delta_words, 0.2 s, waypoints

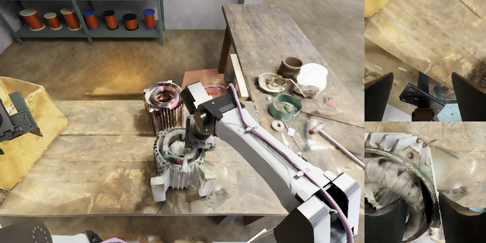R 50 540 296, -6 94 34, 100 8 -5, 44. L -415 399 240, -27 87 42, 82 -2 57, 87. Camera 707, 0 80 60, 100 0 0

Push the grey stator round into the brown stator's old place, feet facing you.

R left 44 up 22 near 1 ccw 1 tipleft 5 close 10 L right 0 tipaway 0 close 1
